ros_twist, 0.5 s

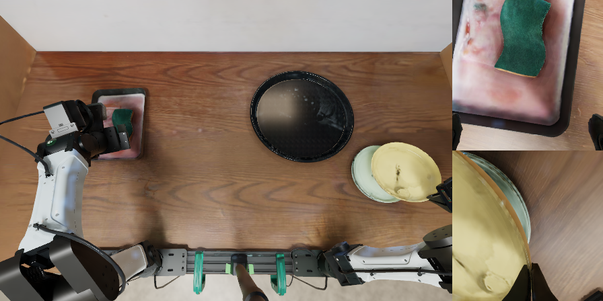R 172 -523 117, 17 11 -98, -85 -48 -20, 2. L 334 373 138, 48 9 -88, 20 -98 1, 91. Camera 63 35 789, 34 1 -94, 1 -100 0

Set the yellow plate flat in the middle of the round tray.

right_twist: {linear: {x: 0.115, y: 0.103, z: 0.017}, angular: {x: 0.05, y: -0.07, z: 0.21}}
right_gripper: {position: 0.000}
left_twist: {linear: {x: 0.000, y: 0.000, z: 0.000}, angular: {x: 0.00, y: 0.00, z: 0.00}}
left_gripper: {position: 0.092}
